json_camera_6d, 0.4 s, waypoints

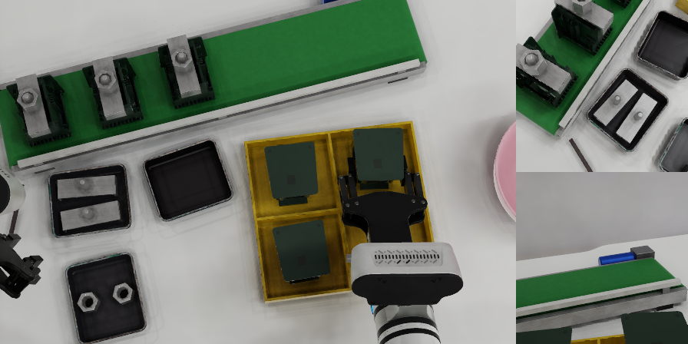R 133 -1 940, -4 -76 65, 100 -4 1, 50. L -237 81 838, 16 6 99, 74 66 -16, 25. Camera 950, 0 -24 -97
{"right": {"position": [0.133, -0.001, 0.940], "rotation": [-0.017, -0.654, -0.757, 0.999, -0.041, 0.012], "gripper": 0.050}, "left": {"position": [-0.237, 0.081, 0.838], "rotation": [0.656, -0.752, -0.062, 0.737, 0.656, -0.160], "gripper": 0.025}}

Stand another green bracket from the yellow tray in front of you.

{"right": {"position": [0.133, -0.002, 0.936], "rotation": [-0.023, -0.653, -0.757, 0.999, -0.052, 0.014], "gripper": 0.043}, "left": {"position": [-0.237, 0.081, 0.838], "rotation": [0.656, -0.752, -0.062, 0.737, 0.656, -0.160], "gripper": 0.024}}
